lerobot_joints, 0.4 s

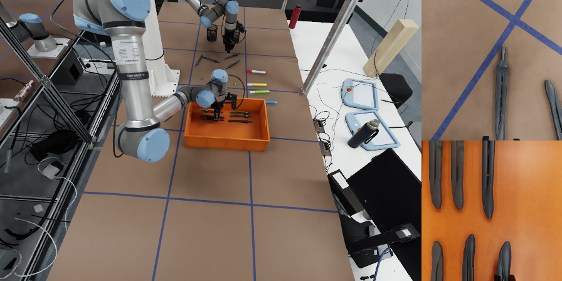R joints 36 -78 106 -79 114 61, 406 -325 43, 0 0 -100, 1 -100 0, 12. L joints -42 -108 -101 -98 -118 -92, 460 322 66, 0 0 -100, 52 -85 0, 30. Camera 394 -1140 1009, -1 56 -83, 100 6 3
{"right_j1.pos": 35.8, "right_j2.pos": -78.3, "right_j3.pos": 105.6, "right_j4.pos": -78.8, "right_j5.pos": 113.6, "right_j6.pos": 61.2, "right_grip.pos": 14, "left_j1.pos": -41.8, "left_j2.pos": -108.2, "left_j3.pos": -101.4, "left_j4.pos": -98.0, "left_j5.pos": -118.1, "left_j6.pos": -92.0, "left_grip.pos": 35}

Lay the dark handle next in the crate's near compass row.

{"right_j1.pos": 34.8, "right_j2.pos": -77.6, "right_j3.pos": 102.0, "right_j4.pos": -75.3, "right_j5.pos": 112.9, "right_j6.pos": 62.1, "right_grip.pos": 0, "left_j1.pos": -41.9, "left_j2.pos": -109.8, "left_j3.pos": -91.9, "left_j4.pos": -106.2, "left_j5.pos": -118.1, "left_j6.pos": -92.1, "left_grip.pos": 35}
